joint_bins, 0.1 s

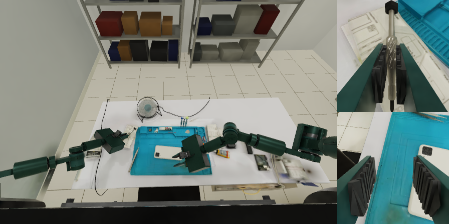R joints -73 66 36 -97 58 50 -44, 242 -38 127, -12 70 -70, 99 16 0, 36. L joints 78 57 -29 -82 9 24 -52, 426 270 37, 52 -47 -71, -67 -74 0, 10. Torso joints 16. Base. Camera 61 -1 847, 56 0 -83, -1 -100 -1

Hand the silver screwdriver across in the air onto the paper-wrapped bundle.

128 128 128 128 128 128 128 114 128 129 128 129 129 127 128 14 128 128 128 128
